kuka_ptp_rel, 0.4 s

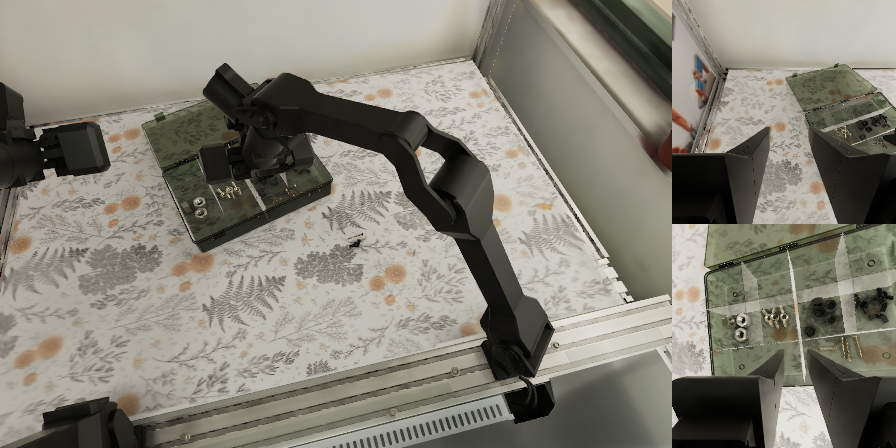R joints 42 127 113 -51 2 34, 397 46 113, 33 26 -91, 17 -96 -21, 20. L joints -1 71 74 -46 0 0, 352 300 282, 74 -1 -67, -2 -100 -1, 35. Camera -119 7 716, 52 -12 -84, -23 -97 0

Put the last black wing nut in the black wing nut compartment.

R: PTP_REL {A1 -3.00, A2 -5.83, A3 -11.96, A4 -0.55, A5 -1.96, A6 17.41}
R: GRIP(20.1)
L: GRIP(35.1)
